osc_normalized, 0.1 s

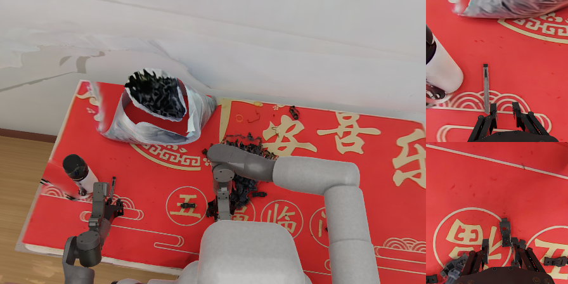R 306 47 56, -29 -2 -96, -15 99 2, 33. L 326 405 77, 74 3 -67, 4 -100 -1, 24. Camera -38 57 1239, 46 3 -89, 6 -100 0

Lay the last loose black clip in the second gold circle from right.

[-0.012, 0.025, 0.002, 0.001, -0.007, 0.022, 0.07, 0.000, 0.000, 0.000, 0.000, 0.000, 0.000, 0.33]
